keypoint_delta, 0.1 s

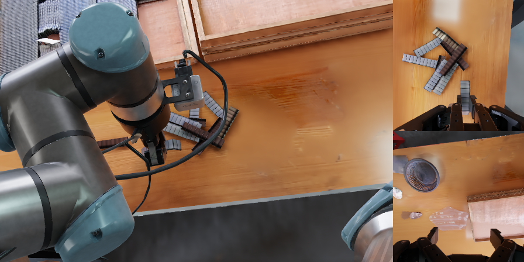R 379 301 353, 1 88 48, -100 0 2, 88. L -124 655 263, 0 100 0, 16 0 -99, 17. Camera 713, -8 91 40, 100 9 0

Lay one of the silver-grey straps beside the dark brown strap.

L500502500499500510502500491
